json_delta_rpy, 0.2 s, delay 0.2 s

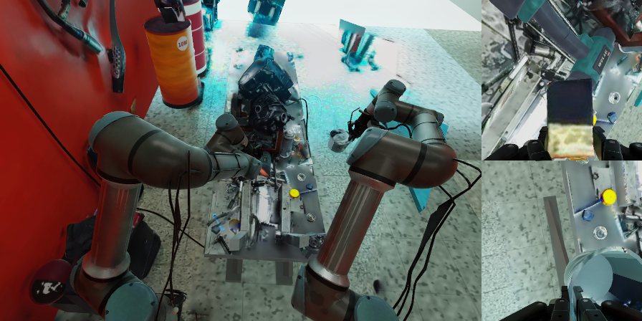R 788 -476 270, 5 20 -98, 17 96 21, 8. L 616 -9 230, 8 -42 -91, 54 -75 39, 53. Camera -108 46 1123, 65 1 -76, 4 -100 2

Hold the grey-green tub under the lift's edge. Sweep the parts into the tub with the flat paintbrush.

{"right": {"position": {"x": -1.9, "y": -0.7, "z": -20.1}, "grip": 0.00}, "left": {"grip": 0.16}}
